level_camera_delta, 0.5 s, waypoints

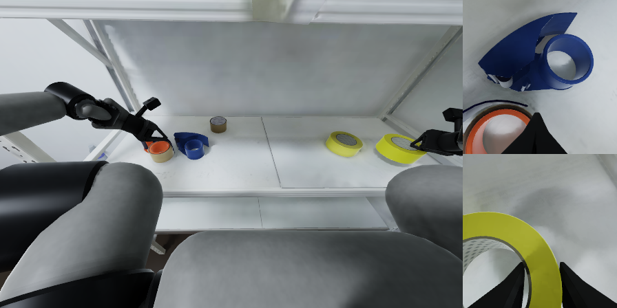R 704 350 408, 24 72 65, 94 0 -35, 29. L -246 343 429, 55 76 35, 69 -18 -70, 0. Base. Camera 445, 1 70 71, 100 -1 0

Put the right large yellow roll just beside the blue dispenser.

R500493500501500500485 L500500500 B500500500
